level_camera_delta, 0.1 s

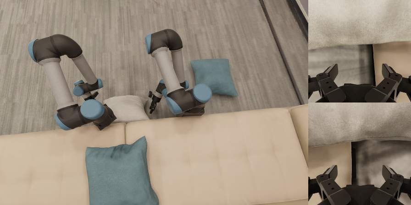R -31 1404 365, -41 59 -70, -3 75 66, 85. L -503 1396 358, 40 62 -68, 3 -75 -66, 85. Camera 1534, 0 95 30, 100 0 0

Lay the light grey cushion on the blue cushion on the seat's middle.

R494503495500500500501 L506502494499500500501
